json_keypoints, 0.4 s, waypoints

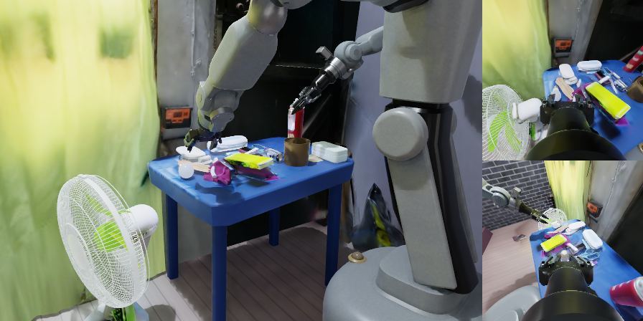R 421 48 187, 29 67 -68, 87 -49 -11, 24. L 480 422 107, 68 -32 -66, -41 -91 2, 66. Camera -444 1125 448, 69 -66 -31, -69 -73 1
{"right": {"points": [386.2, -33.1, 268.2, 402.2, 58.5, 189.2, 440.5, 36.8, 184.3]}, "left": {"points": [398.5, 460.0, 186.2, 462.6, 382.8, 107.6, 497.7, 460.9, 106.2]}}

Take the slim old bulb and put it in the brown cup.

{"right": {"points": [367.2, -38.7, 265.1, 395.2, 43.5, 181.7, 412.7, 34.0, 180.6]}, "left": {"points": [404.7, 475.5, 170.8, 469.2, 402.2, 88.7, 501.4, 482.5, 87.8]}}
